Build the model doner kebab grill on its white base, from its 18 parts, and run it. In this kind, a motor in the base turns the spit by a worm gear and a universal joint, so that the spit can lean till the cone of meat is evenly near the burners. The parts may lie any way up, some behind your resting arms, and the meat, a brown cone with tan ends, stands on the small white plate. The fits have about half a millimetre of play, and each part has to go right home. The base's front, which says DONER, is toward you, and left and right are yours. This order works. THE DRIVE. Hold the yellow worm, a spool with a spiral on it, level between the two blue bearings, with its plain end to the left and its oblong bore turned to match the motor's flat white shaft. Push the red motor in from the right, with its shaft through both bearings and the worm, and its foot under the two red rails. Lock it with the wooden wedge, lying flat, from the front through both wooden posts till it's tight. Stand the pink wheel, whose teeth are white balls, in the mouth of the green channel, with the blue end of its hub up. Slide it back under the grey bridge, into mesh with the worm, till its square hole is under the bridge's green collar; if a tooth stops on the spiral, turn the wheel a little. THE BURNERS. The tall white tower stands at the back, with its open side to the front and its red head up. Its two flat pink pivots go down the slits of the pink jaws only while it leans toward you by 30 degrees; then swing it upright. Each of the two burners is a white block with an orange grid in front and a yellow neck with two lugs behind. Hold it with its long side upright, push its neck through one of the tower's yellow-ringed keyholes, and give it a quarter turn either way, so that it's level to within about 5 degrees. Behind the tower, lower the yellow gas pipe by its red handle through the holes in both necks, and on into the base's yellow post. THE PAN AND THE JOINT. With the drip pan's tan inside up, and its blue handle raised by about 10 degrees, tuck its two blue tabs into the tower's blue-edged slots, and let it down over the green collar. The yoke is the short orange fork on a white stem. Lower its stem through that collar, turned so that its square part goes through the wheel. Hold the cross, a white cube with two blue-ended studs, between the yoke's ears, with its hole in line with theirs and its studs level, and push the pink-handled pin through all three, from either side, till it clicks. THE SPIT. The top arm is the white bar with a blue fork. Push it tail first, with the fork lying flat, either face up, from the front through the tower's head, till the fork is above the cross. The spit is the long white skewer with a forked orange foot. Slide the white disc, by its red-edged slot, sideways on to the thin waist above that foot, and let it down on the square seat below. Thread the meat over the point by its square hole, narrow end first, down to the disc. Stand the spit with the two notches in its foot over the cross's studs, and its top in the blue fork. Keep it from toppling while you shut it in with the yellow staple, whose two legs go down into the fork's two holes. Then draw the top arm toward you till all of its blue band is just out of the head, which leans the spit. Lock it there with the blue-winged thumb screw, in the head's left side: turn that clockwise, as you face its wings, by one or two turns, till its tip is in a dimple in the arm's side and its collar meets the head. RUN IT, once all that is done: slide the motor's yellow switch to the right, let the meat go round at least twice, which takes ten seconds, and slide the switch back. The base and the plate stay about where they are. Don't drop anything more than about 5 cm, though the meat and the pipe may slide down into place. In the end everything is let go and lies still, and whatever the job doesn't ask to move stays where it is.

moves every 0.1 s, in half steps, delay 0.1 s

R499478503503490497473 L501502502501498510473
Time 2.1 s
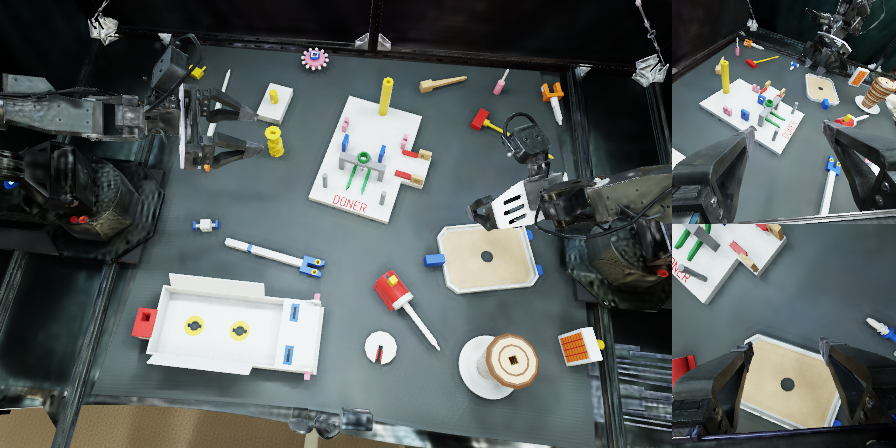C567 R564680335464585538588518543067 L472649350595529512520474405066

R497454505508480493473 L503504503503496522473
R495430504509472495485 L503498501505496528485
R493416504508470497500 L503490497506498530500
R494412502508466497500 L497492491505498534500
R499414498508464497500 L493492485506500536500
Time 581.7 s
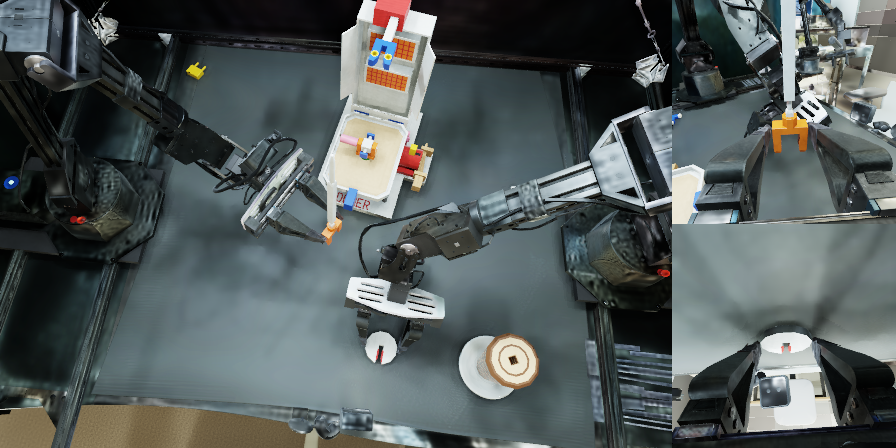C567 R520697276489586451598500478051 L500662314582501443443500418034

R498498501500500500460
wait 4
R491450509499502504490
R482402521499506509490
R486380540499510509490
R492380564497514511490
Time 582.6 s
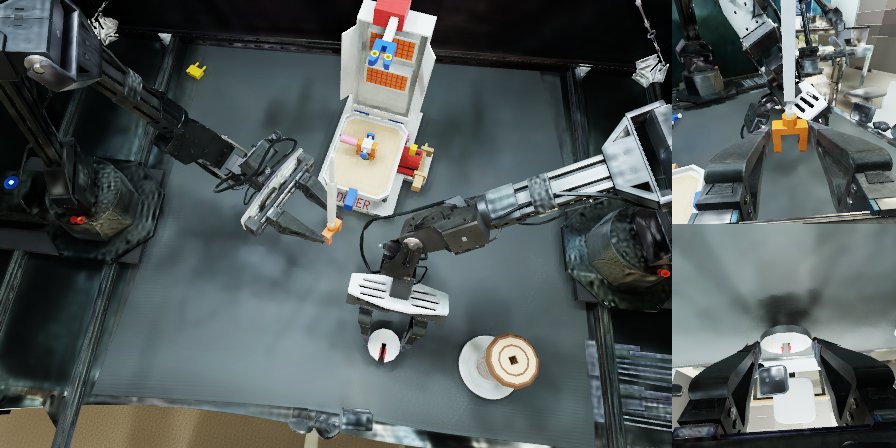C567 R520690278489586451597499477051 L500662314582501443443500418034

R500388576497516509490
R505392578499518509490
R508394582499518509490
R507396584499520511490
R495416586500520506490
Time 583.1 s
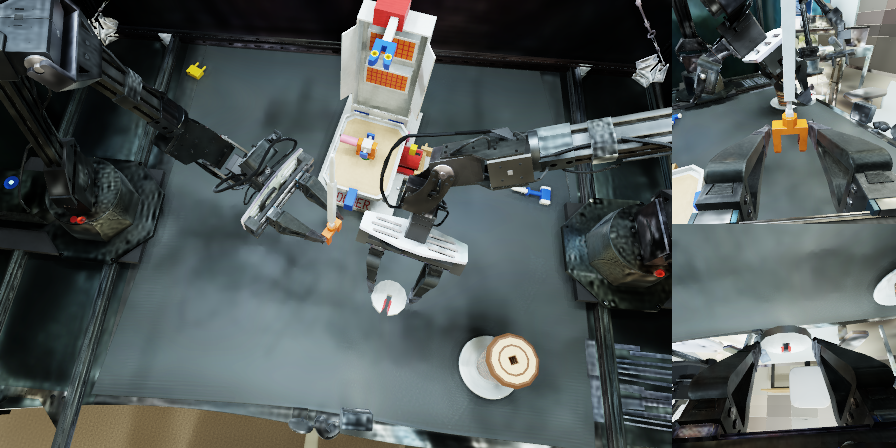C567 R521667293479585451594504466051 L500662314582501443443500418034

R484438584501518502490
R478454573500516500490
R470464573500516500490
R460476575501514497490
R456486576501514496490
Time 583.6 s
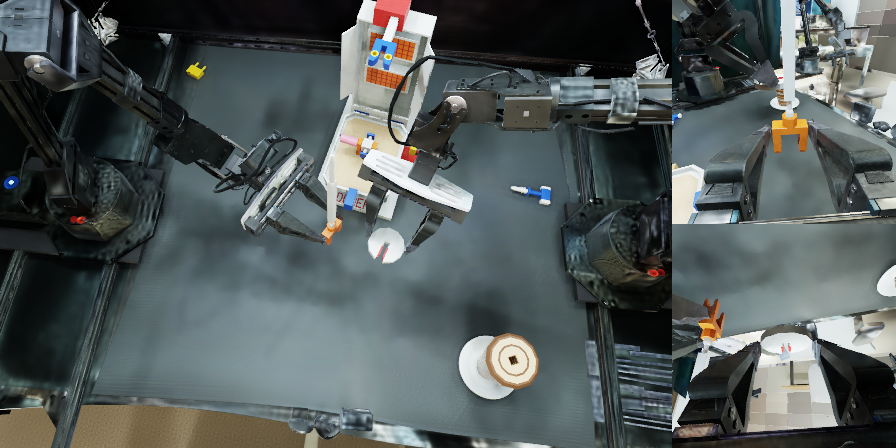C567 R518656309473585454589504455051 L500662314582501443443500418034

R461492572500514494490
R467494564499512496490
R470494556499512498490
R475496546499510498490
R479498539499508498490
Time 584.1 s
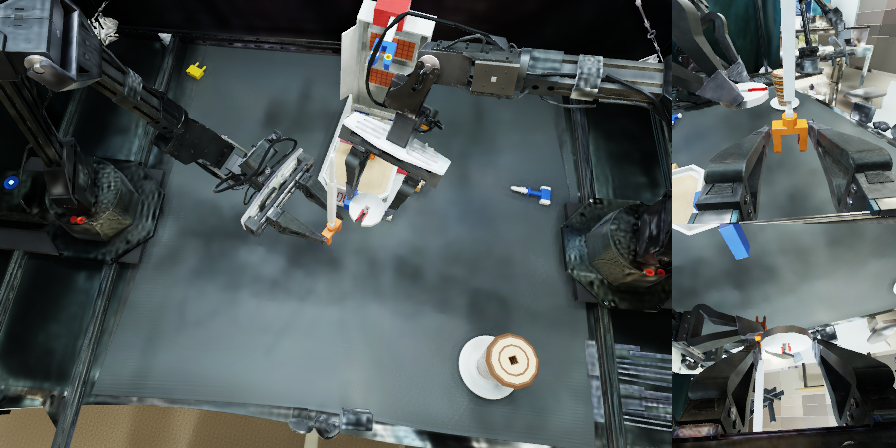C567 R512655322473586456586500448051 L500662314582501443443500418034

R484496527
R482496515
R480494504
R480496503500504500490
R480496498
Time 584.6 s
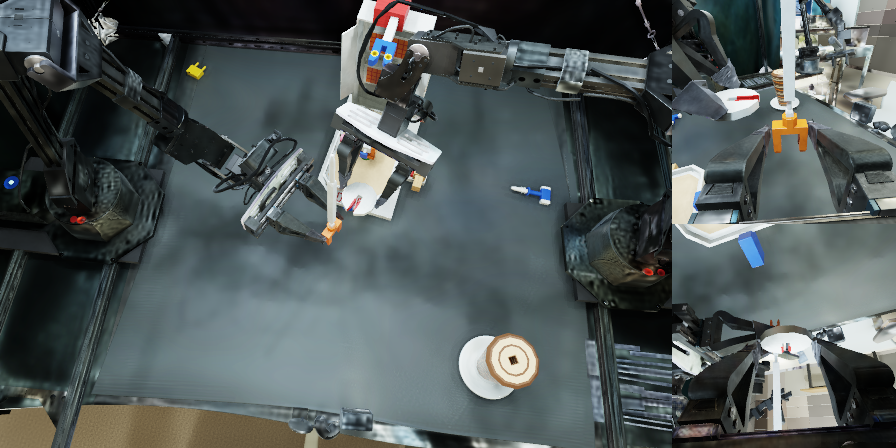C567 R509655326473586457584499446051 L500662314582501443443500418034

R480496496
R478494492501502502490
R480494490
R483494493
R488496496
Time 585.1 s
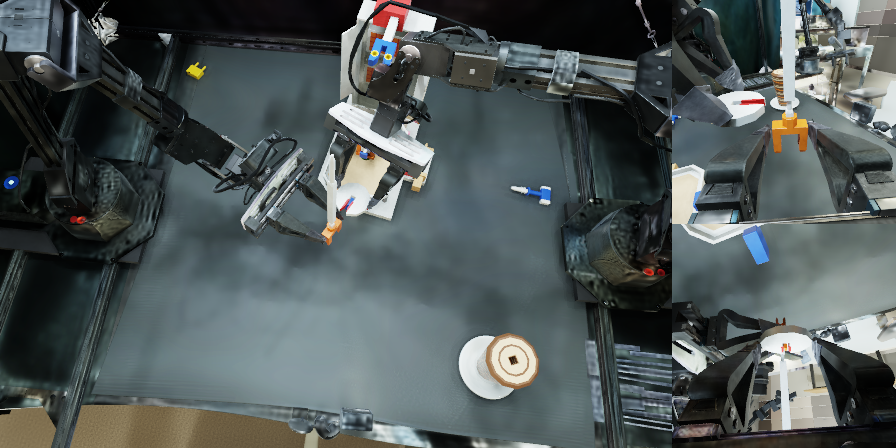C567 R506655325474587457583498445051 L500662314582501443443500418034

R491496497
R492498496
R491494497
R493496498
R497498497
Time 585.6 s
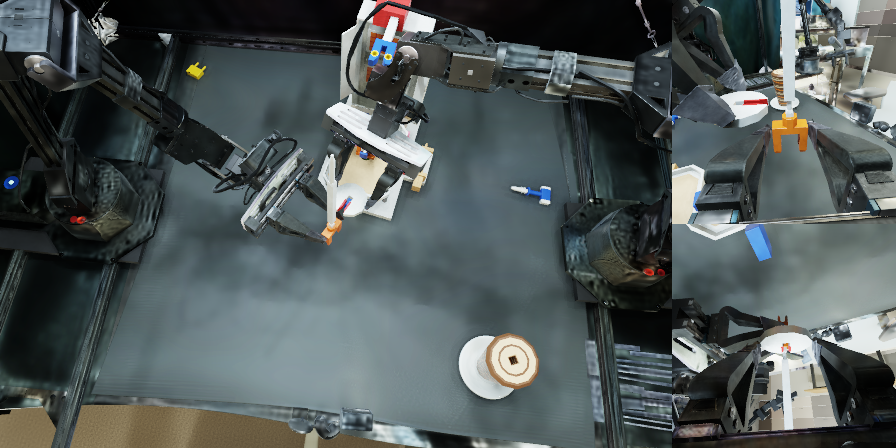C567 R505655325473586458583499444051 L500662314582501443443500418034

R497498499
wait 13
R497502497
R496502493
R492502490
R492502490
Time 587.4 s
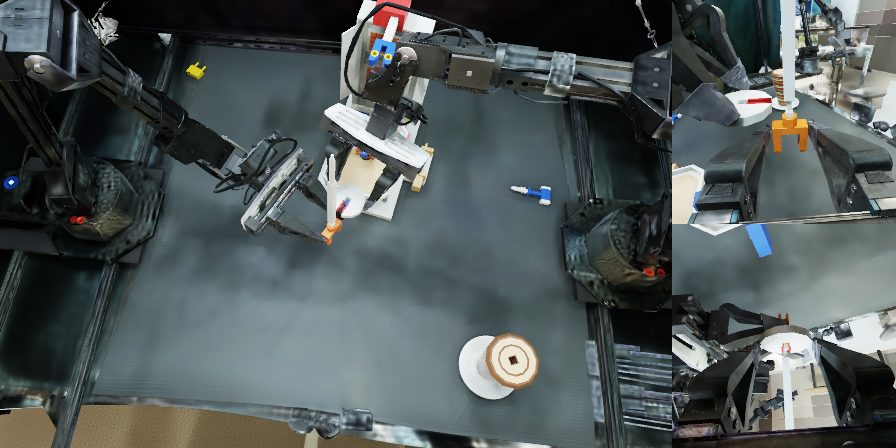C567 R505655324473586457583499444051 L500662314582501443443500418034

R491504491
R491502491
R494502496
R497502497
hold
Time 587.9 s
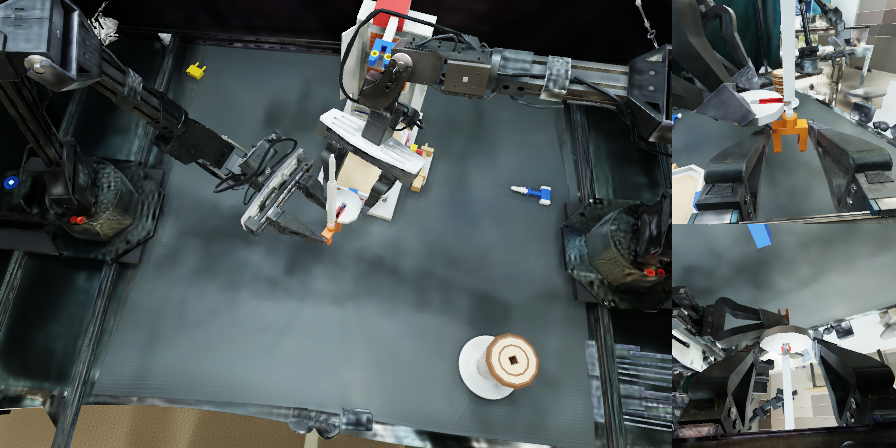C567 R503655322473586457583499445051 L500662314582501443443500418034

R498504501
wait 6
R499500496
R496500495
R496498493
R496500493
R494500494
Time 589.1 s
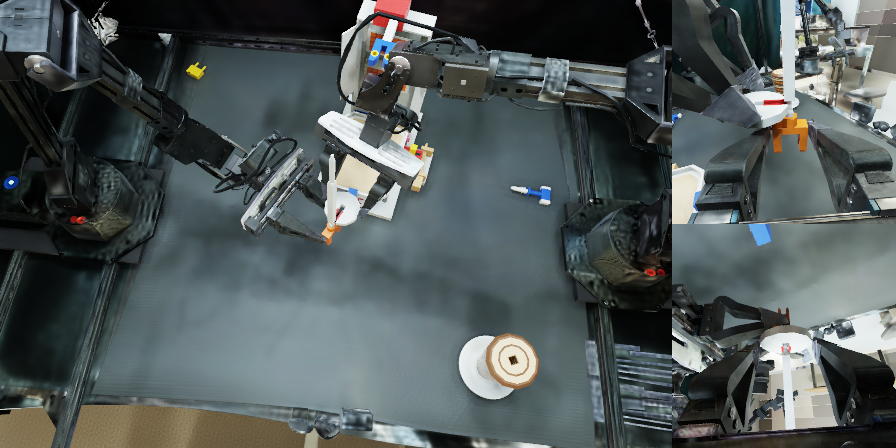C567 R503655322473586457583499444051 L500662314582501443443500418034

R494500494
R494498494
R496500493
R495498491
R493500492
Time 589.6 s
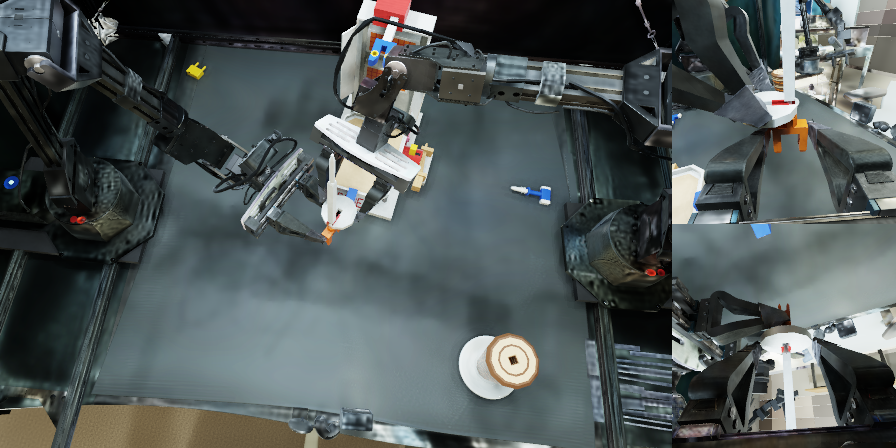C567 R502655320473586458583499444051 L500662314582501443443500418034

R492500488
R491498486
R500500500 L501498504
R500500500 L504498505
L502498506
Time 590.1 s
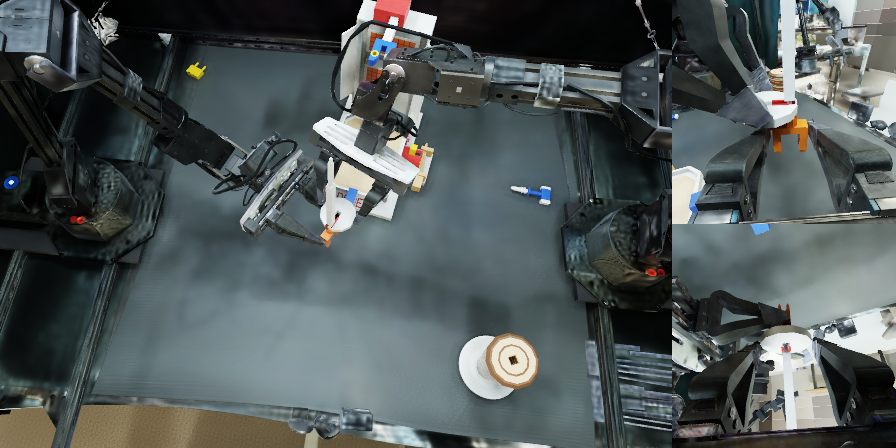C567 R501655319473587458583498444051 L500662314581501442442500419034

L503500508
L502498506
hold
hold
R504504501 L499498496
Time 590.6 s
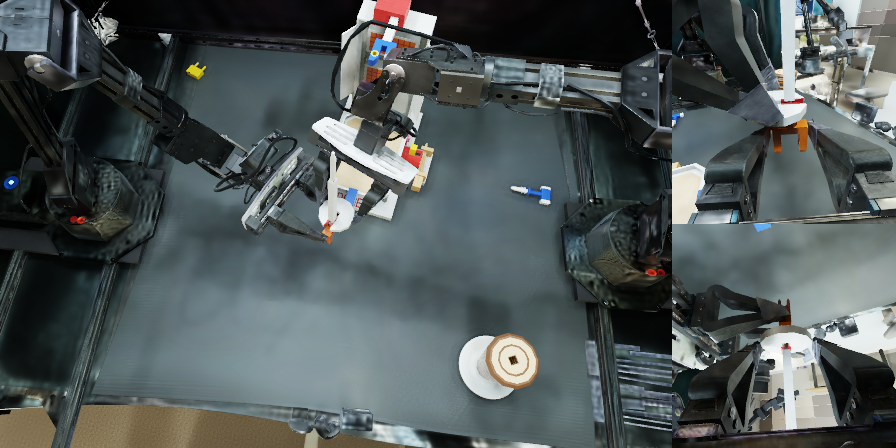C567 R501655319472586458583499444051 L500662315582501443443500418034

L498500494
R504502501 L499500496
R508496506 L499500496
R514494510 L498500494
R513492513 L499500496
R516492511 L499498496
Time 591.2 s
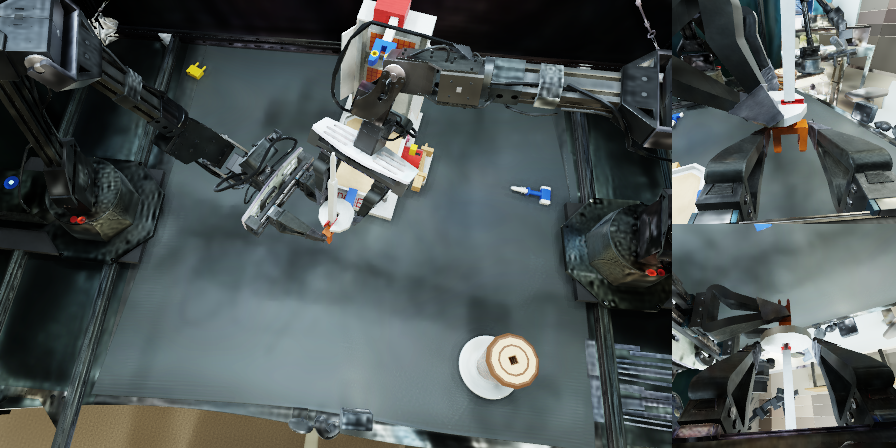C567 R501655319472586457583499444051 L500662315582501443443500418034

R517494513
R516494511
R514494510
R506498506
R502500506
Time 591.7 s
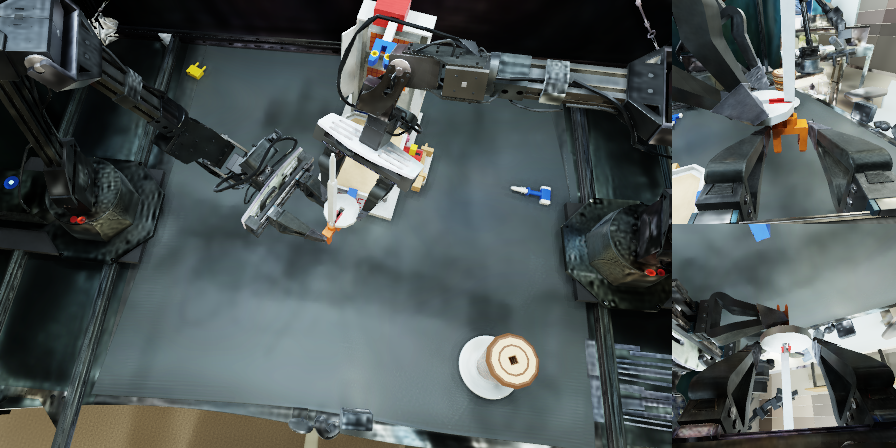C567 R503655321472586457583499444051 L500662315582501443443500418034

R499502504
R502502506
R500502506
R502502506
R501502504
R501502504
R501502504
R501502504
R502502506
hold
R501500504
hold
R501502504
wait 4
R496502499
R492496496
R492498494501498502490
R493498492
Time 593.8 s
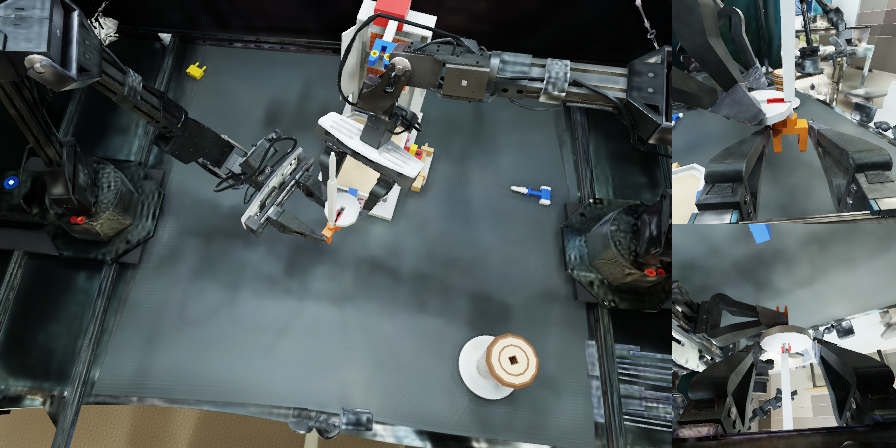C567 R503655321473586457583499445051 L500662315582501443443500418034

R494498494
R493498492
R492498490
R493498492
R494498494
R496496493
R496496493
R496492493
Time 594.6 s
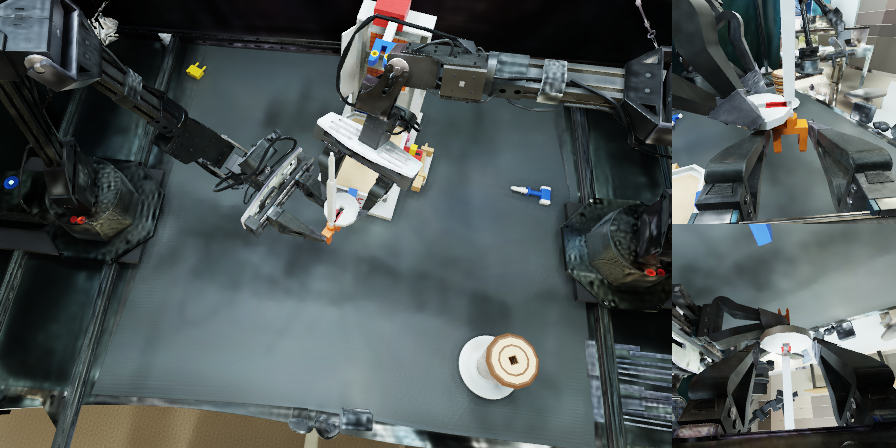C567 R503656322473586458583499445051 L500662315582501443443500418034

R497496492
R499498496
R499496498
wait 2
R497496497
R494496496502502499490
R493498492
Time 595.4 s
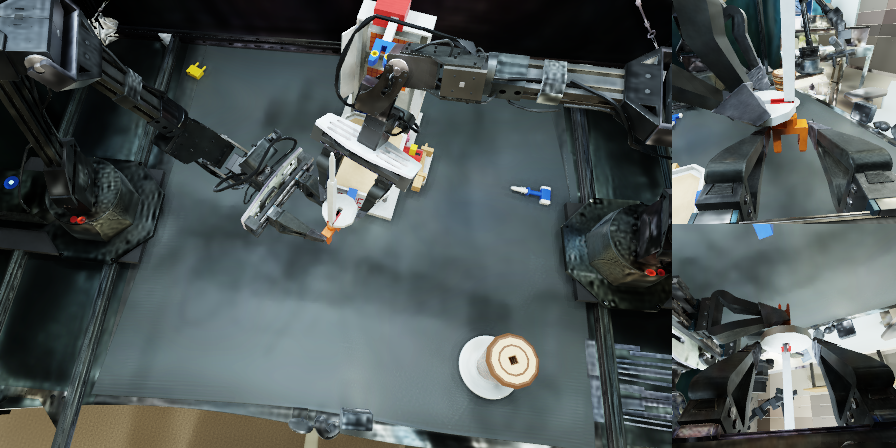C567 R502655321472586457584500445051 L500662315582501443443500418034

R493500492
R492500490
R494502489
R492502490
R492502488
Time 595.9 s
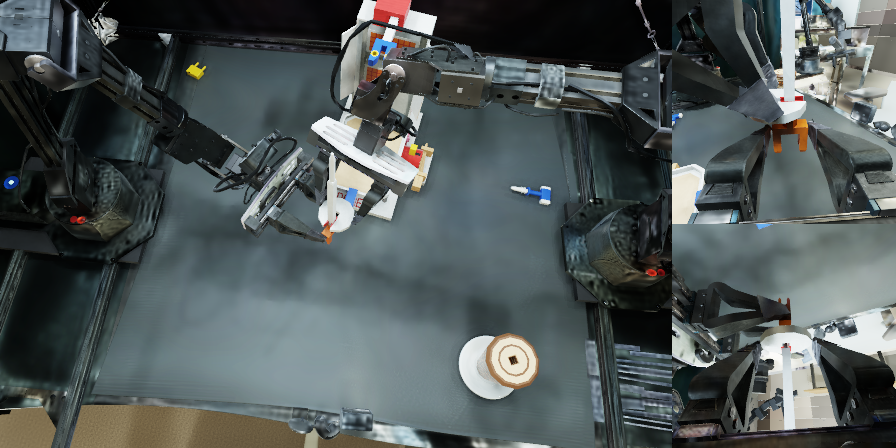C567 R500655319472587458583500445051 L500662315582501443443500418034

R492502490
R495502491
R496502493
R495502491
R496502495
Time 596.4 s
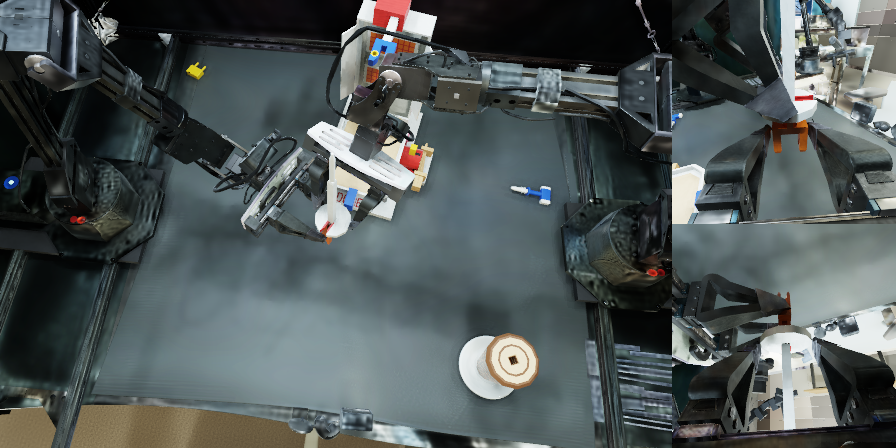C567 R499655317472587458584500445051 L500662315582501443443500418034

hold
hold
hold
hold
hold
hold
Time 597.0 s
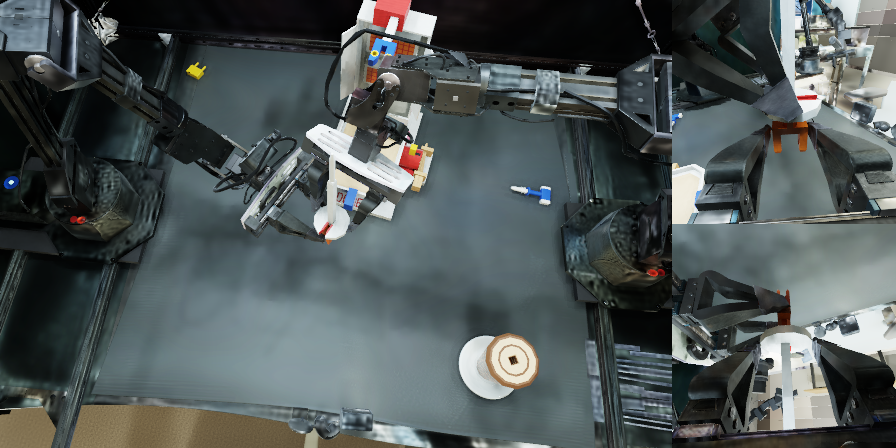C567 R499655316472587458583500445051 L500662315582501443443500418034

R501504502
R504508499499498498490
R508514497
R508514497
R508514497
R508516497
R508512497
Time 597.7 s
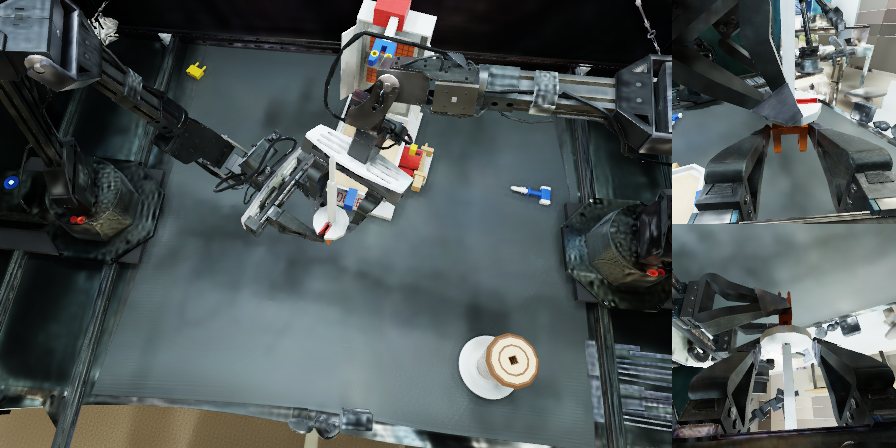C567 R499655316472587458583500444051 L500662315582501443443500418034

R506516500
R504510501
R503510501
R503508501
R503508501
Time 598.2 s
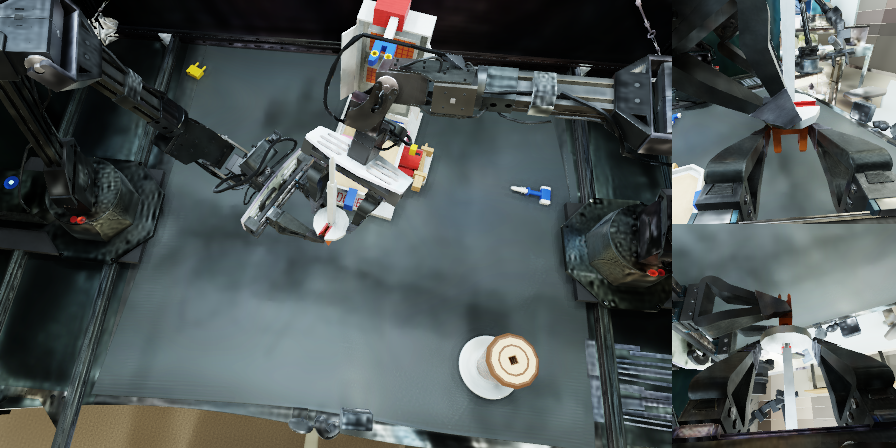C567 R499656316473587458583500445051 L500662314582501443443500418034

R503508501
R503506501
R503506501
R503508501
R503504501
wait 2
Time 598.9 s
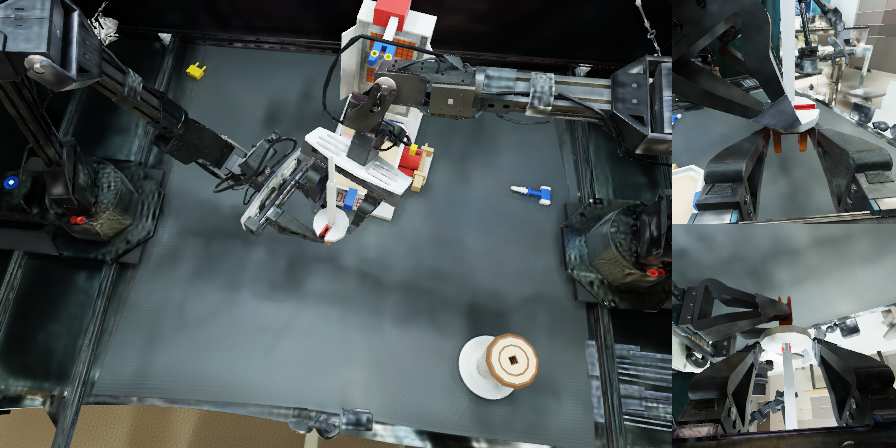C567 R499657316473587458584499445051 L500662314582501443443500418034

R503504501500502500516
R501500502501502502516
R503500501500502500514
R503496501
hold
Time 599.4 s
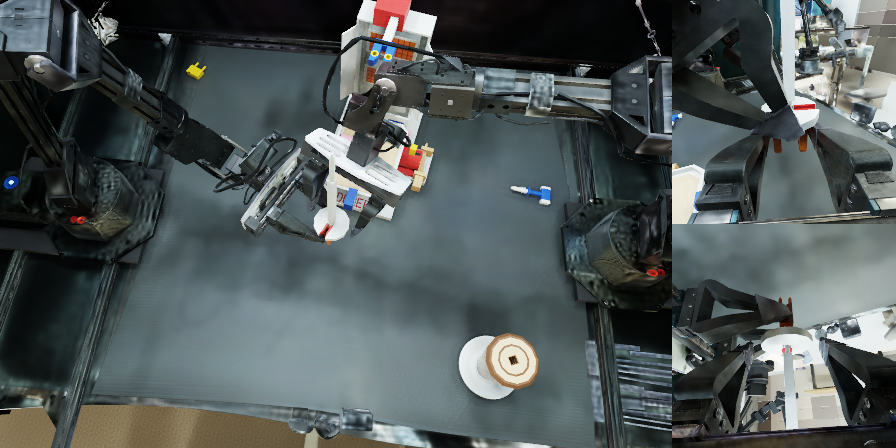C567 R499657316473587458583499445066 L500662315582501443443500418034

hold
hold
hold
hold
R499496498
hold
R499496498
hold
R500496500
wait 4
R507458515503500503500
R514416529507500508500
R504376520517498520500
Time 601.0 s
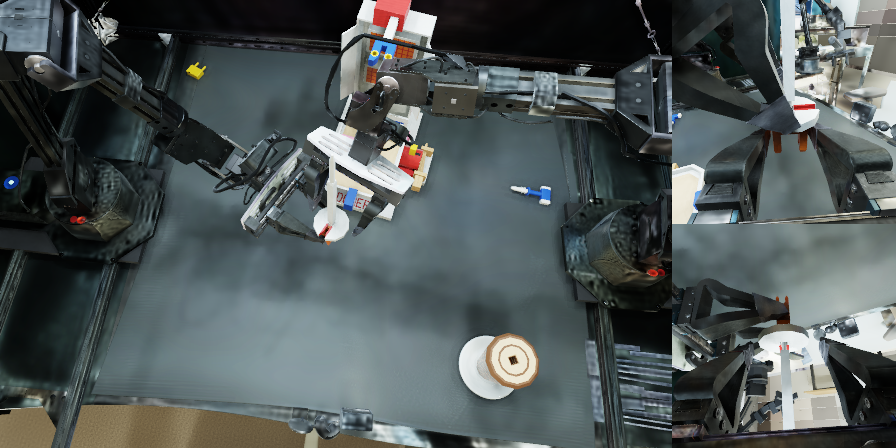C567 R500654316473587459584500445066 L500662315582501443443500418034

R491362509527498529500
R488362496530498534500
R492368482532496533500
R495372479530496534500
R498368482530496534500
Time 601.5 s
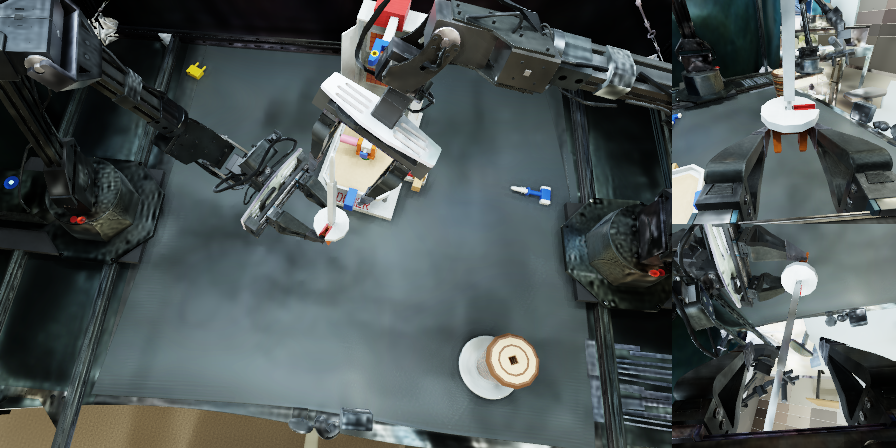C567 R500627317456586475582526448066 L500662315582501443443500418034

R506372479529498535500
R511378475529498535500
R525396449529492530500
R537418427529488524500
R541452421527484516500
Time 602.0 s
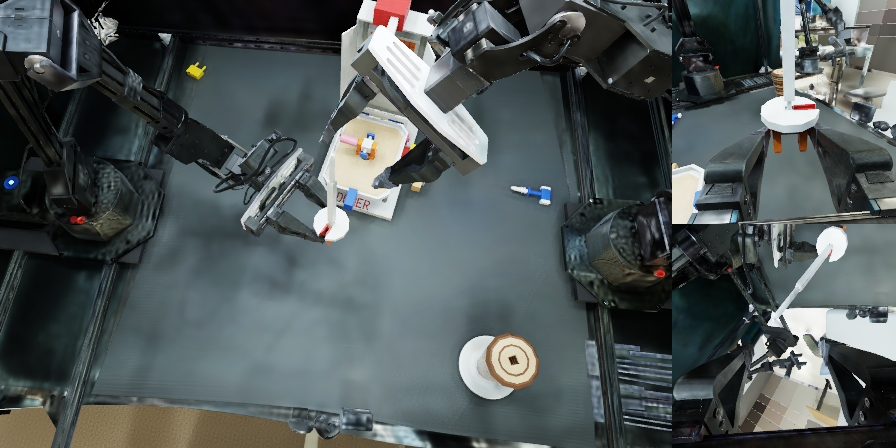C567 R504602310438577490573554459066 L500662315582501443443500418034

R542484423522484509500
R538504432520486504500
R521512457515490501500
R525514456515488501500
R531516454518488503500
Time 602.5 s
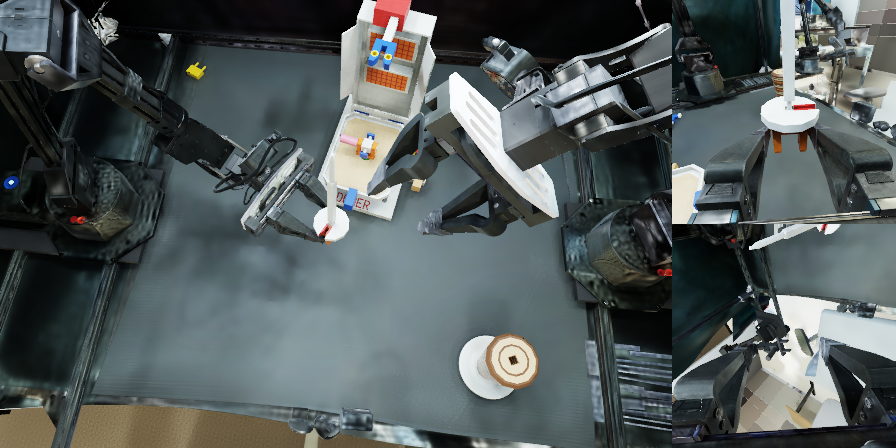C567 R514597295433574493573564475066 L500662315582501443443500418034

R541516440520484504500
R528516451515486501500
R530518456516486503500
R536518456518486504500
R547518444522482508500
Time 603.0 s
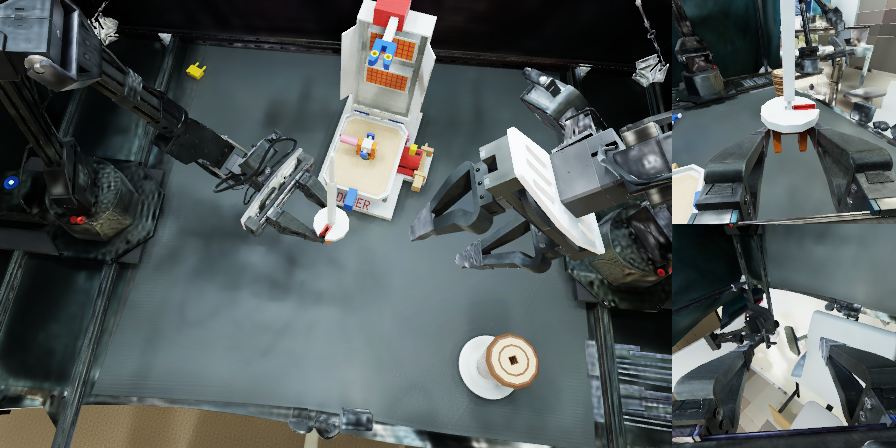C567 R523598285431572495572568488066 L500662315582501443443500418034

R531516454518484504500
R533516459517484507500
R540518461520482510500
R549518450523478511500
R554516446523476513500
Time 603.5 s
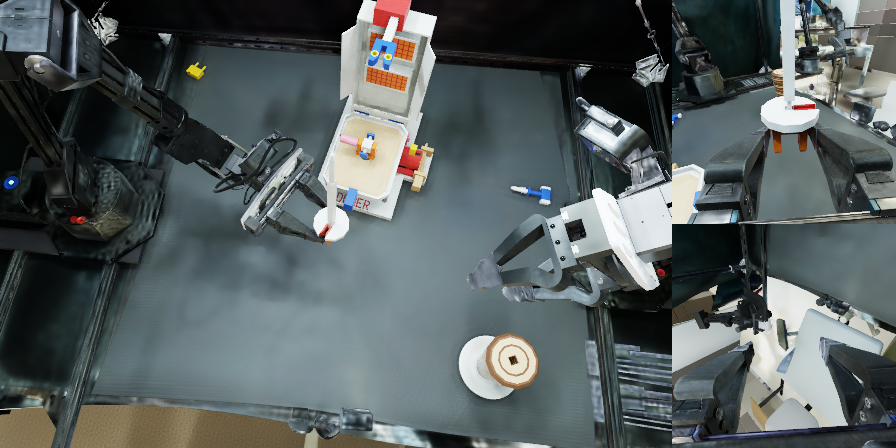C567 R535598276427567493567574505066 L500662315582501443443500418034

R555516450522474516500
R545518459519478513500
R547516459520476516500
R551518458522474520500
R540516461518478515500
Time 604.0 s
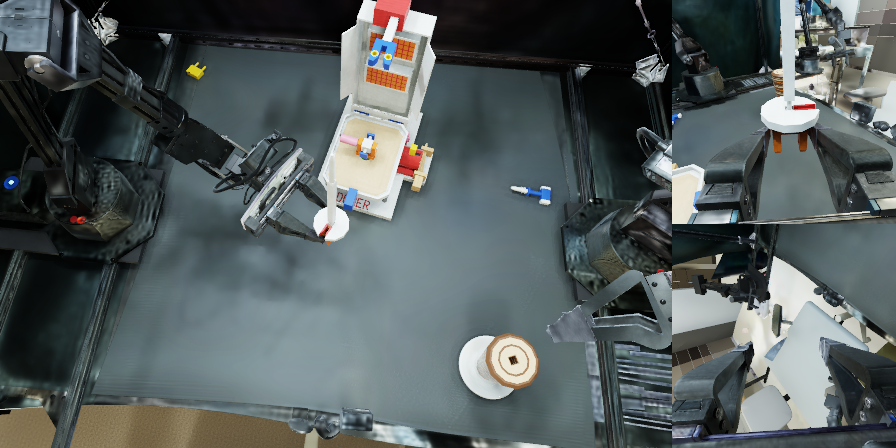C567 R549599268421559486555580524066 L500662315582501443443500418034

R542516463518474517500
R551516462520472523500
R537516466516478518500
R540516463515476518500
R545516466514474523500
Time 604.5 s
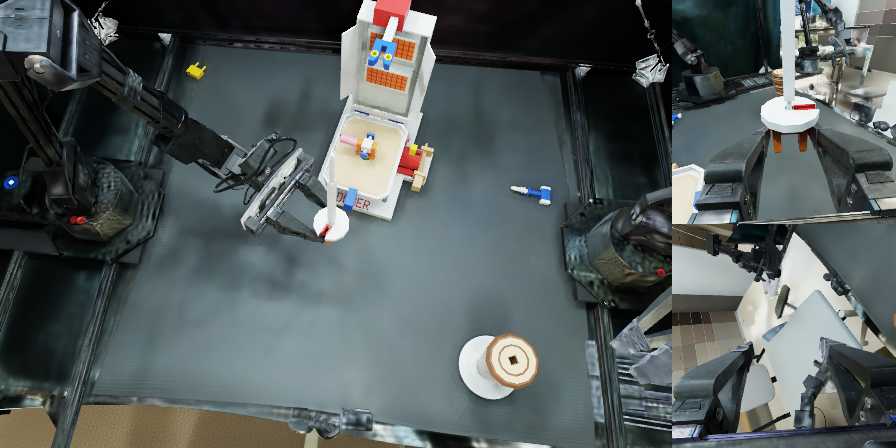C567 R561599262417549475538584538066 L500662315582501443443500418034

R559522457518466528500
R562528452518464530500
R548550454524468528500
R538570456532472525500
R523564463530482520500
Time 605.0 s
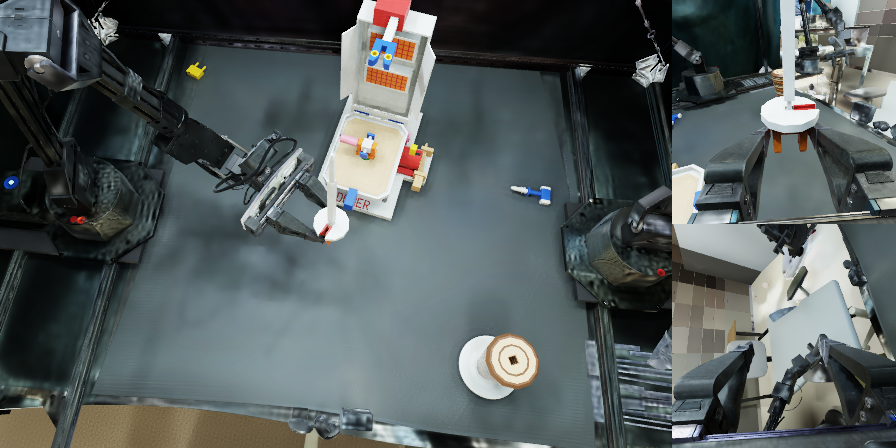C567 R573603257416536459512586550066 L500662315582501443443500418034

R513570468530488515500
R506582473534492512500
R503596472538492513500
R502600474540492512500
R500598481540492512500
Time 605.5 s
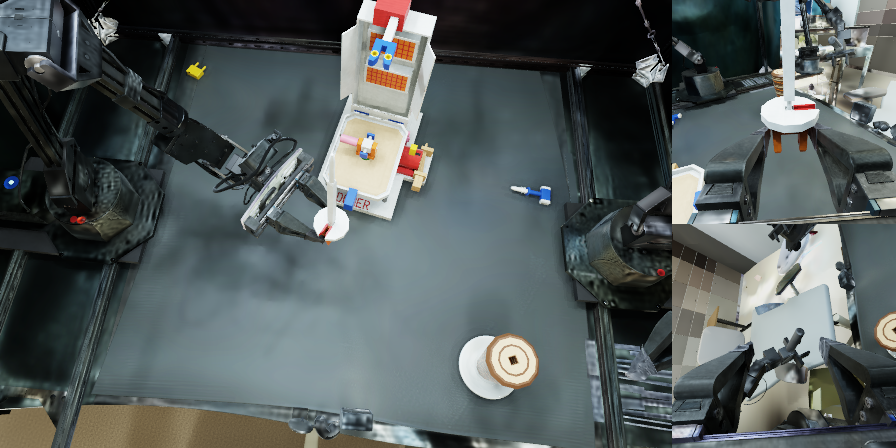C567 R576618254417537459501576566066 L500662315582501443443500418034

R499598485540494512500
R501598491539492510500
R501600497541492509500
R502596499539492510500
R502594506539492510500
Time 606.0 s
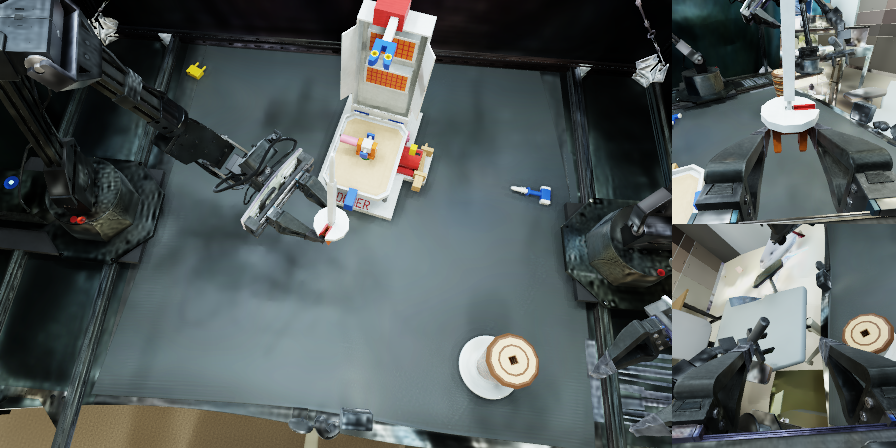C567 R576637254416541464494559581066 L500662315582501443443500418034

R503596509541490509500
R504592511539490510500
R506590517539488510500
R506588523541488509500
R506582523539488508500
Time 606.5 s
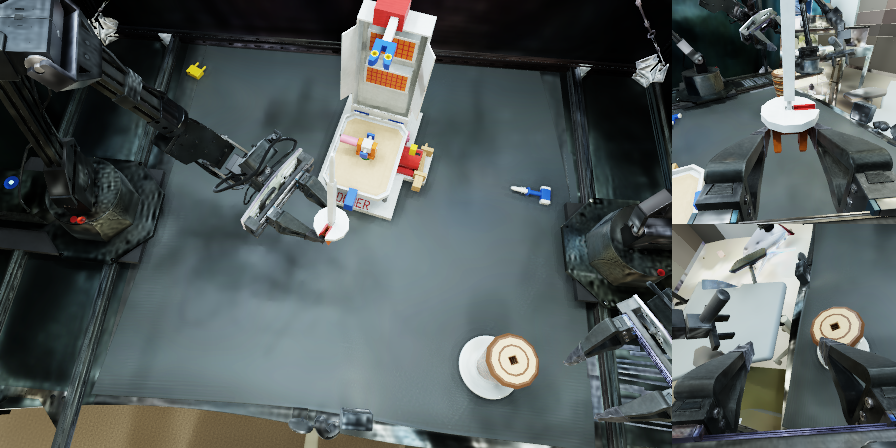C567 R577654259416545469487538591066 L500662315582501443443500418034

R505582528539488508500
R503584535539488508500
R503574533536488507500
R504568537536488507500
R504560537534488506500
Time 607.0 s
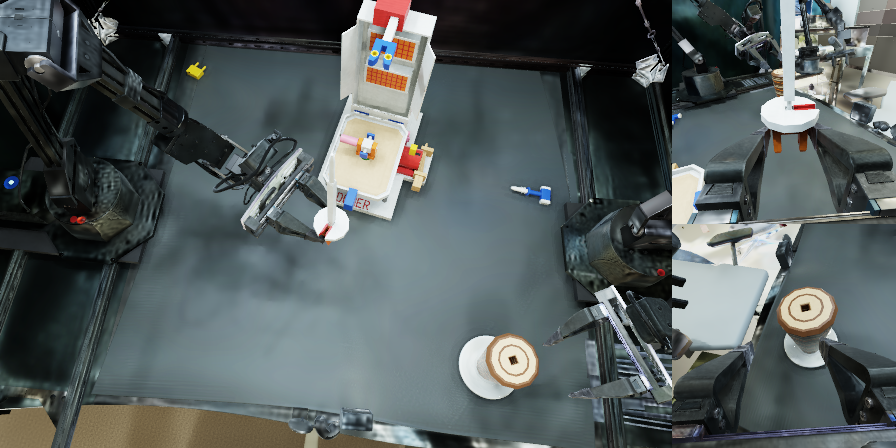C567 R578668266416548473479517596066 L500662315582501443443500418034

R503554535531490504500
R503548528527490504500
R500534519520494504500
R492528509516496503500
R487528506513498502500
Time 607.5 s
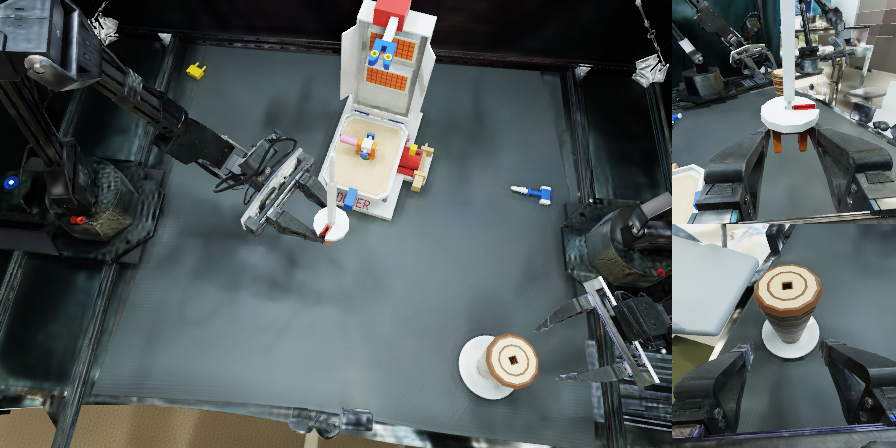C567 R579676271417550475473505596066 L500662315582501443443500418034

R484528508513498502500
R484524508513498502500
R486524509511498503500
R487524506511498503500
R488524508511500503500
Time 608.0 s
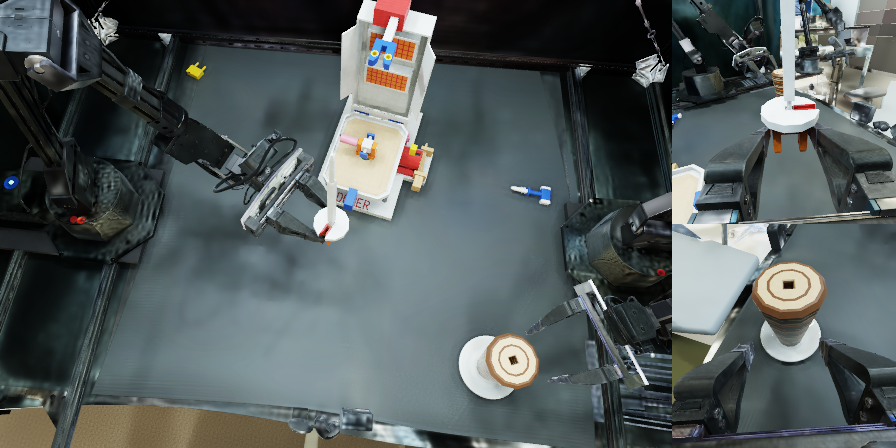C567 R576678271417550474472503596066 L500662315582501443443500418034

R488524508513500502500
R491520509511500501500
R492516509511500501500
R496514508509500501500
R496514508509500501500
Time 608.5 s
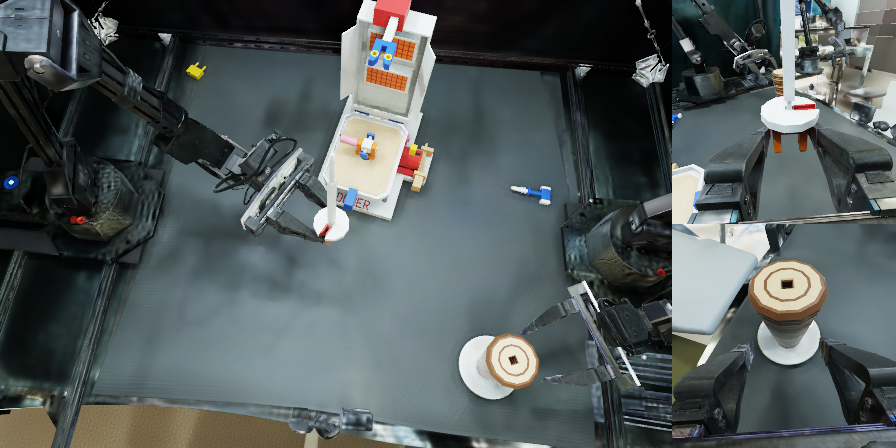C567 R575680271417550475472502596066 L500662315582501443443500418034

R496514508509500501500
R497514509509500501500
R496510508507500502500
R497506505
R499502504
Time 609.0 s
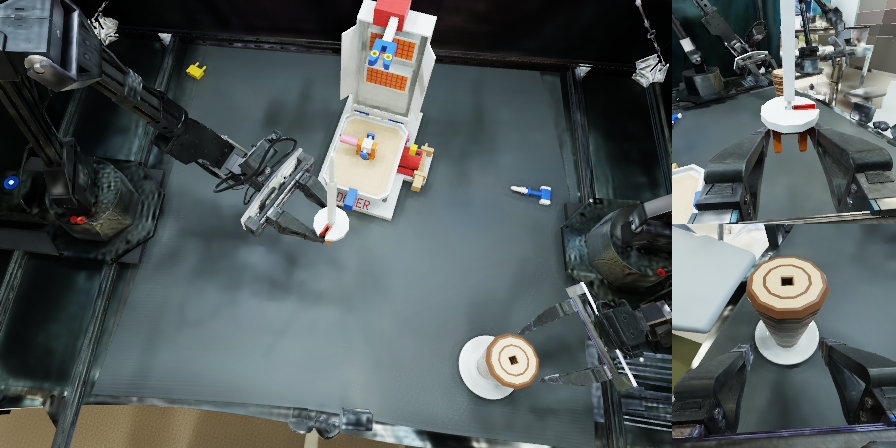C567 R574681271417550476472499596066 L500662315582501443443500418034

hold
hold
hold
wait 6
R488508496
R477516493
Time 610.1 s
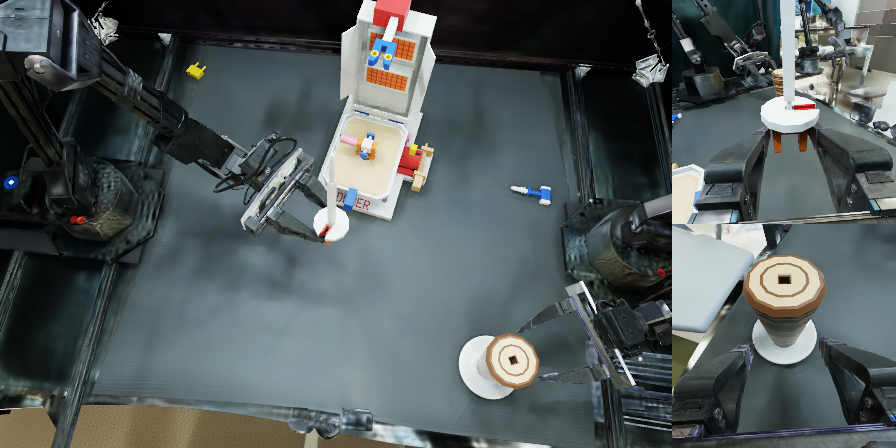C567 R574681272417550476472498596066 L500662315582501443443500418034

R470524493
R468524487501502497500
R478514486
R479508482
R479508482
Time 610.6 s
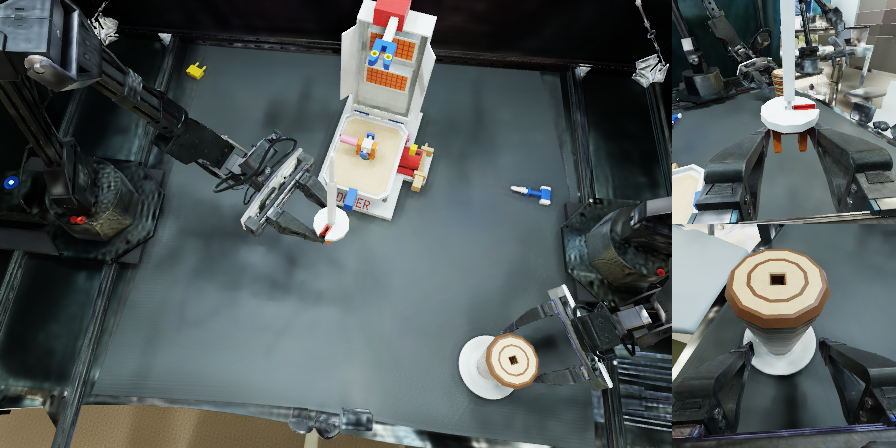C567 R569686272417552478473497596066 L500662315582501443443500418034

R482506485
R484506489
R485504486
R485504486
R485504488
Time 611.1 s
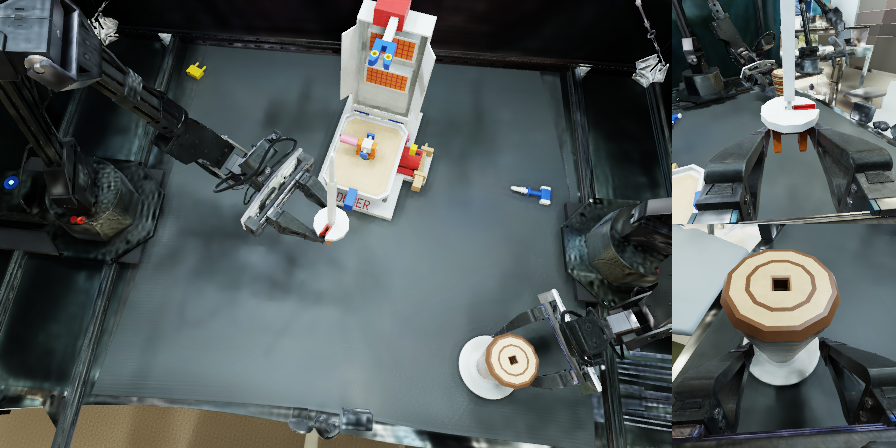C567 R566688271417552478473497596066 L500662315582501443443500418034

R488502489
R488502489
R487502487
R487502487
R490500489
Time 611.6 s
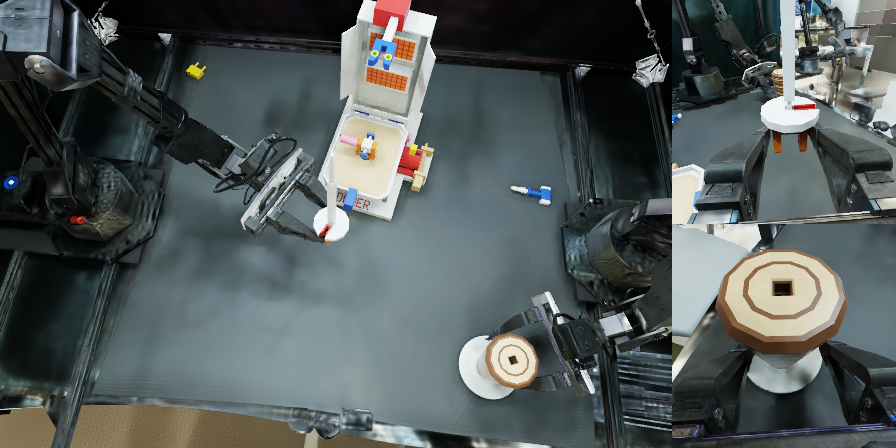C567 R564689270417552478473497596066 L500662315582501443443500418034

R494498489
R497496491
R497496491
R497496491
R498498494
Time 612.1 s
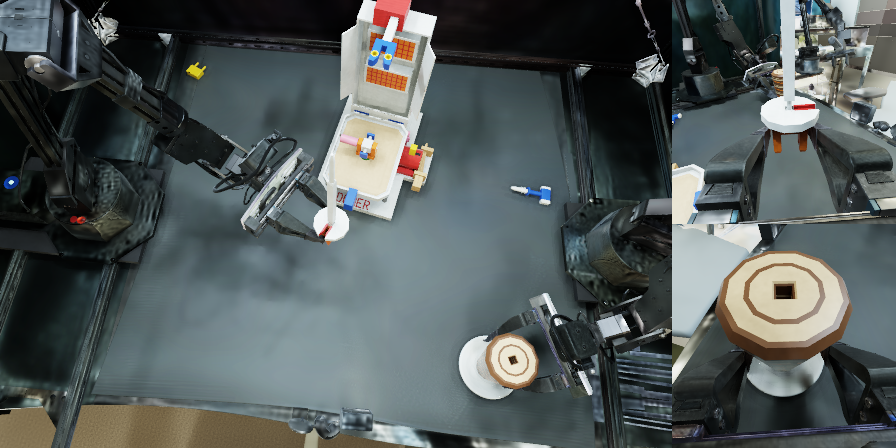C567 R563689269417552478473497596066 L500662315582501443443500418034

hold
hold
hold
R500500500500498500460
R499500498500498500460
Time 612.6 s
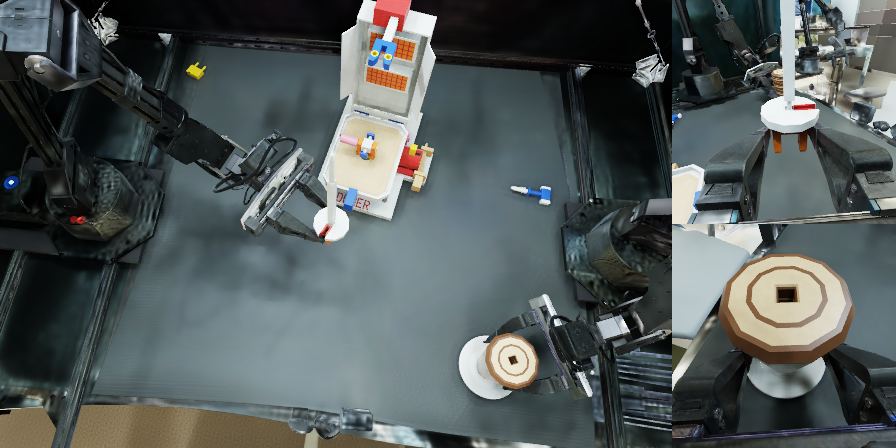C567 R563689269417552478473498596062 L500662315582501443443500418034

R500500500501500502460
R499500503501500502460
R500500500500500500460
hold
hold
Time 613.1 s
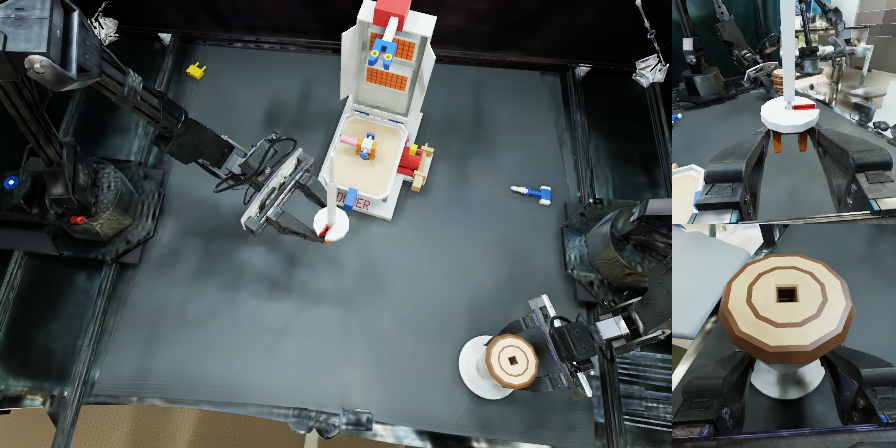C567 R563689269417551478473498596058 L500662315582501443443500418034

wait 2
R495464497499502503490
R489430497497502505490
R458408489494510513490
R431406483491520518490
R415406486491526518490
R412404489493528517490
